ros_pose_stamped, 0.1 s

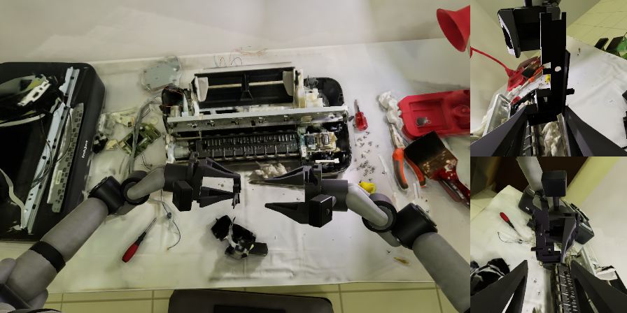R 353 -36 189, 1 99 -14, 84 7 54, 45. L 375 38 148, -2 -99 -14, -80 10 -59, 37. Camera 153 -30 888, 36 9 -93, 8 -99 -6
right_pose: {position: {x: 0.3525, y: -0.0364, z: 0.1891}, orientation: {x: -0.366, y: -0.661, z: -0.577, w: 0.309}}
right_gripper: {position: 0.0446}
left_pose: {position: {x: 0.3752, y: 0.0380, z: 0.1482}, orientation: {x: 0.333, y: -0.678, z: 0.580, w: 0.303}}
left_gripper: {position: 0.0374}

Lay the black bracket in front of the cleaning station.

right_pose: {position: {x: 0.3454, y: -0.0241, z: 0.1958}, orientation: {x: -0.333, y: -0.633, z: -0.617, w: 0.327}}
right_gripper: {position: 0.0452}
left_pose: {position: {x: 0.3775, y: 0.0332, z: 0.1559}, orientation: {x: 0.328, y: -0.633, z: 0.623, w: 0.321}}
left_gripper: {position: 0.0265}
